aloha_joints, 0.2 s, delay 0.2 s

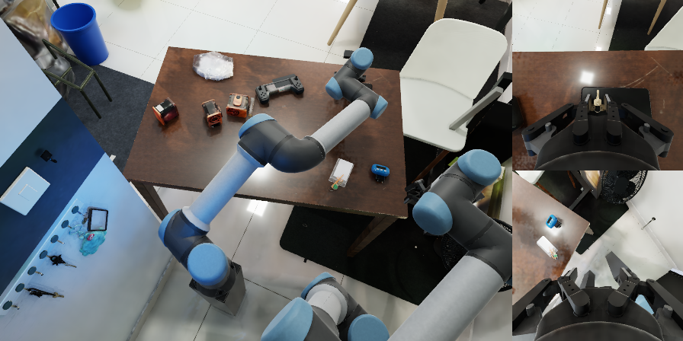R joints -204 -115 106 -80 -90 18, 332 -252 305, -2 1 -100, -68 -74 1, 85. L joints -202 -25 33 -118 -75 -34, 958 81 47, 41 11 -91, 26 -97 -1, 28. Camera -133 31 1195, 41 18 -89, 40 -91 0
[-3.523, -0.431, 0.568, -2.063, -1.313, -0.592, 0.33, -3.563, -2.002, 1.858, -1.401, -1.569, 0.322, 1.00]

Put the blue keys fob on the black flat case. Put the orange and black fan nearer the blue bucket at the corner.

[-3.521, -0.489, 0.613, -2.052, -1.314, -0.590, 0.33, -3.563, -2.002, 1.858, -1.401, -1.569, 0.322, 1.00]
